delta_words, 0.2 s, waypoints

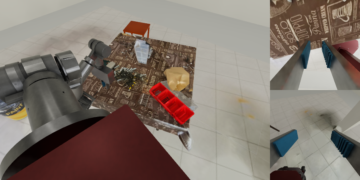R 660 655 -56, 59 68 43, 59 0 -81, 74. L -186 640 523, 0 100 0, 82 0 -58, 25. Base. Head 52 53. Camera 747, 0 79 61, 100 0 0

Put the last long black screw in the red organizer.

R right 0 tipaway 0 L left 51 down 11 away 6 ccw 3 open 1 B500500500 E500500
